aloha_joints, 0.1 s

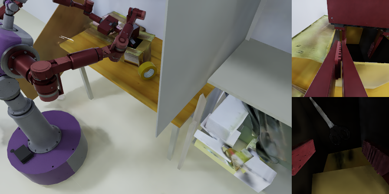R joints 25 78 27 -40 73 94 117, 788 -198 102, 0 16 -99, -100 3 0, 74. L joints -53 94 63 -53 113 43 116, 816 -114 170, 28 -91 -31, -96 -29 -1, 0. Base. Camera -80 -1124 1062, 48 42 -77, 66 -76 0
[-0.926, 1.637, 1.104, -0.933, 1.965, 0.746, 2.019, 0.00, 0.434, 1.368, 0.472, -0.695, 1.271, 1.648, 2.033, 0.81, 0.000, 0.000, 0.000]

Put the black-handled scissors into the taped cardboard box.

[-0.926, 1.637, 1.104, -0.933, 1.965, 0.746, 2.019, 0.00, 0.456, 1.379, 0.471, -0.677, 1.266, 1.671, 2.031, 0.80, 0.000, 0.000, 0.000]
